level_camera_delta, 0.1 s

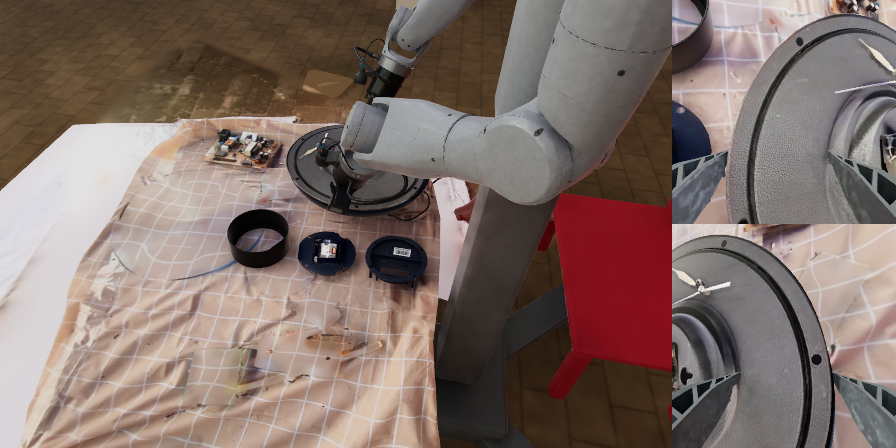R 67 681 1002, -41 86 -30, 15 39 91, 76. L 12 673 762, -22 88 41, 27 -35 90, 77. Camera 752, 0 71 71, 100 0 0

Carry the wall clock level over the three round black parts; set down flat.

R493467477498498502499 L500465496504499499498
